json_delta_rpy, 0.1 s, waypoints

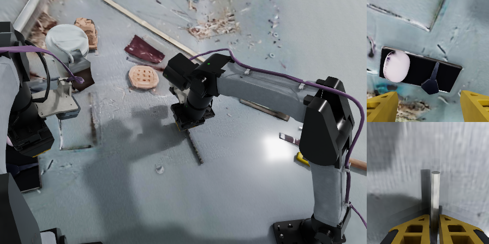R 317 -13 14, -1 0 -100, 29 -96 0, 5. L 242 349 130, 0 0 -100, -87 -49 -1, 55. Camera -26 197 697, 44 -26 -86, -12 -97 23

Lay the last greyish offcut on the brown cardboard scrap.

{"right": {"position": {"x": 2.0, "y": -1.2, "z": 53.9}, "rotation": {"roll": -0.3, "pitch": -0.1, "yaw": -0.6}, "grip": 0.00}, "left": {"position": {"x": -0.7, "y": -1.4, "z": 4.0}, "rotation": {"roll": -0.3, "pitch": 0.8, "yaw": 1.3}, "grip": 0.60}}
